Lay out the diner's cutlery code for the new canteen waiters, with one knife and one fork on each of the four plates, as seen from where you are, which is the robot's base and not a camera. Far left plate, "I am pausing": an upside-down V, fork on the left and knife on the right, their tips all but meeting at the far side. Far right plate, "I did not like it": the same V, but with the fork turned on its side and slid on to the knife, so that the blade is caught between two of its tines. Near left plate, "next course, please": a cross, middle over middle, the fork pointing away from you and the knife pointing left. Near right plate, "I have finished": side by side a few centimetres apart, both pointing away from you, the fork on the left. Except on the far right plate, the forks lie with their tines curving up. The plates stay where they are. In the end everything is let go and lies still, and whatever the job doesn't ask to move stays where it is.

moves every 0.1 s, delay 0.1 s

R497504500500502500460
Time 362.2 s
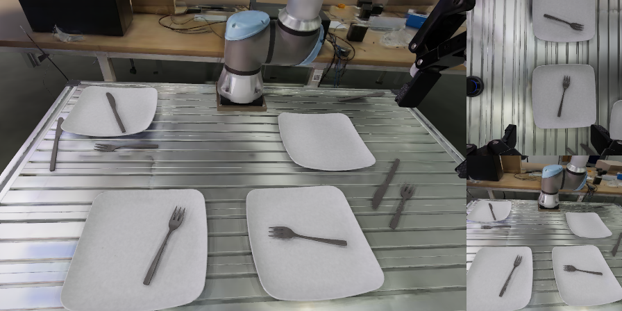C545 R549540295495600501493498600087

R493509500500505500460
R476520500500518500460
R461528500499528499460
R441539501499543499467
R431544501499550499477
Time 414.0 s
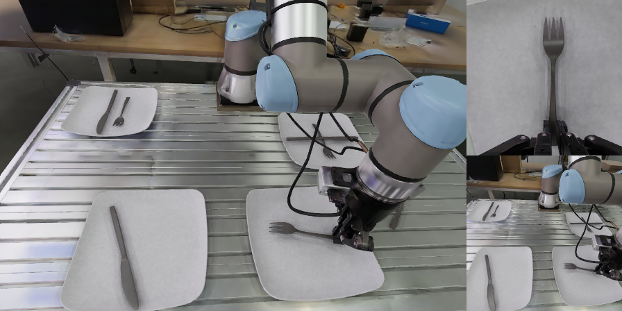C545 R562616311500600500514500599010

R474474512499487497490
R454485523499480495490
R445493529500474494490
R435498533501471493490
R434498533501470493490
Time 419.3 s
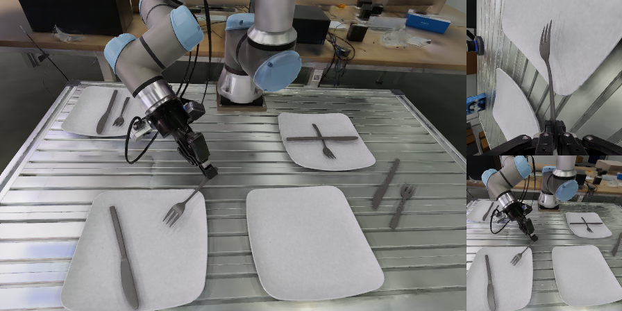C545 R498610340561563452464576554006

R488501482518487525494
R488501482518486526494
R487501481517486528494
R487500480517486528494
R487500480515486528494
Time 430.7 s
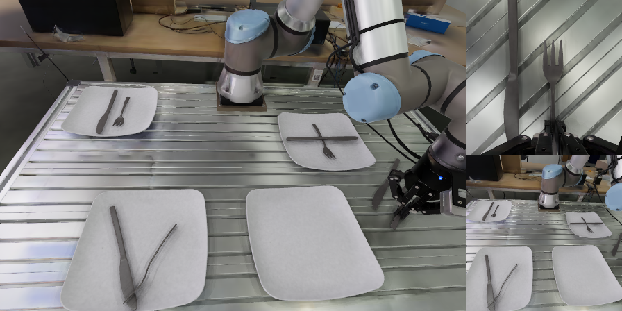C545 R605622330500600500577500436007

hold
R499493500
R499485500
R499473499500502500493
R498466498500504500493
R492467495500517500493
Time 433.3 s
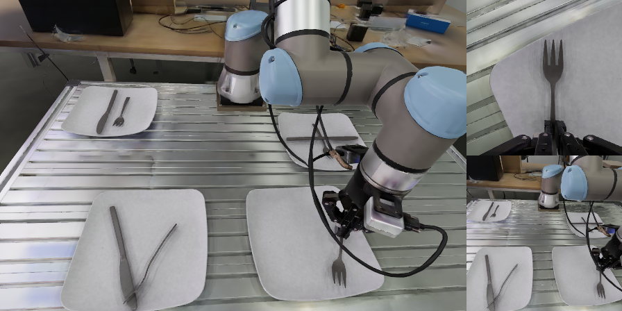C545 R563616313500600500406500534007

R500510500
R500506500
R500504500
hold
hold
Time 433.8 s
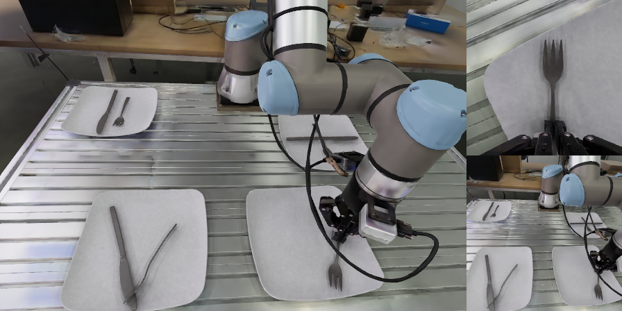C545 R563620313500600500406500534007

hold
hold
R499500500501500500515
R499500500500500500515
R500500500500500500515
R500500499500500500506
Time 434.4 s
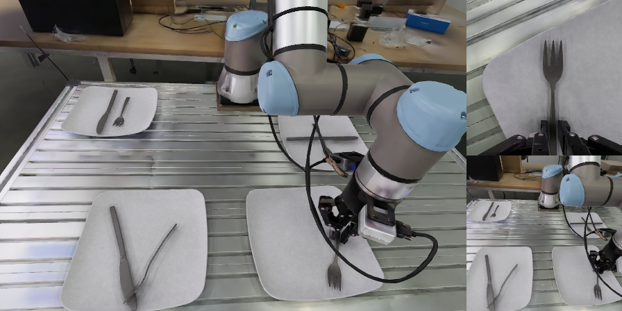C545 R563620313500600500406500534019

hold
hold
hold
hold
R500494500
R500487500
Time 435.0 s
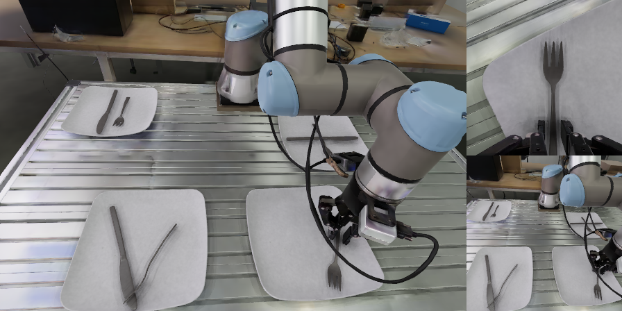C545 R563620313500600500406500534022

R501476501
R503470502
R514471512499502500500
R524477520499504500500
R539487535500507500500
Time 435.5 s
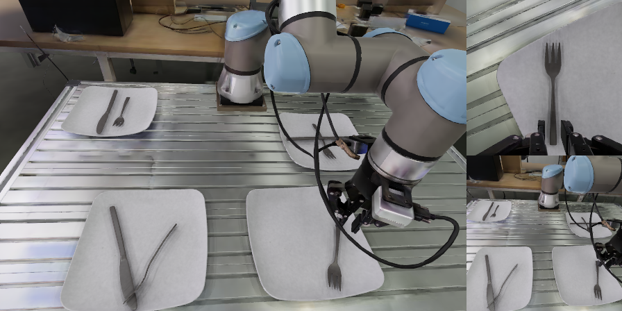C545 R566610315500600500407500536022

R547495544500509500500
R555499551500510500500
R556499552499510500500
R557498552500510500500
R557499552500510500500
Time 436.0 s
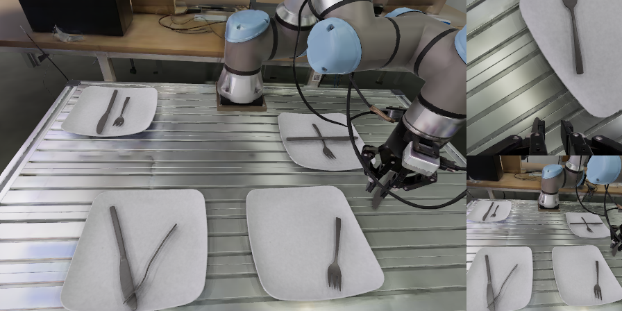C545 R588608336500600500413500549022

R556499551500510500500
R555500552500510500500
R547503544500508500500
R540508537500507500500
R524509521500504500500
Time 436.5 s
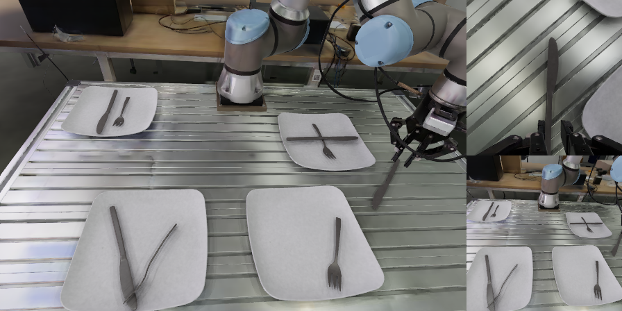C545 R613609359500600500421500562022

R514508512
R504504503
R503502502
hold
hold
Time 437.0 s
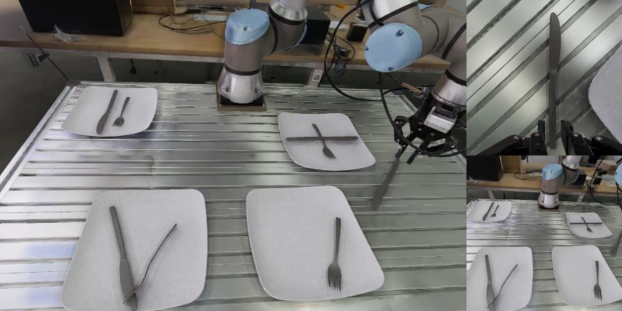C545 R617611363500600500423500564022

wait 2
R497504497
R494508494
R489514489500501500500
R487518488
R489519489
R492518493
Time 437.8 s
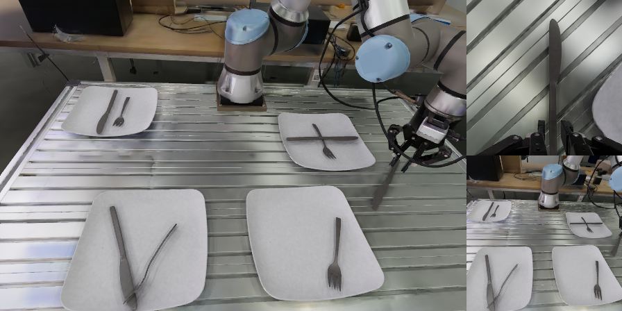C545 R614616360500600500423500564022

R496514497
R497512499
R499507500
R499504500
hold
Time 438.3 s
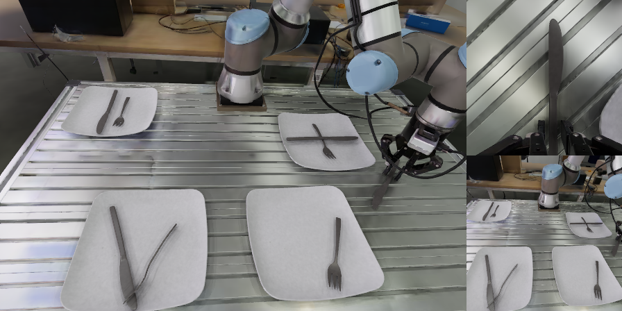C545 R613622358500600500423500564022

hold
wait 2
R500500500500500500478
R500500500500500500478
R500500500500500500478
R500500500500500500490
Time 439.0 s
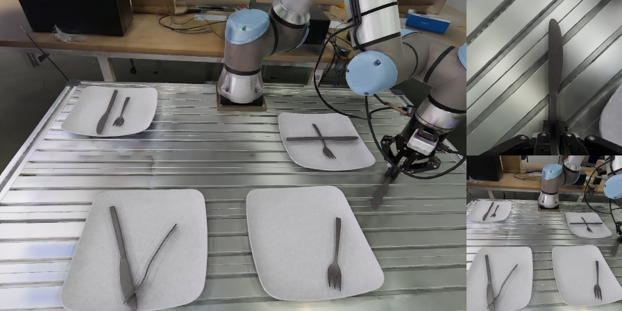C545 R613622358500600500423500564010

R500500500500500500490
R500500500500500500490
R500493500
R500486500
R498474498
R497467497499499500490
R484467489499492500490
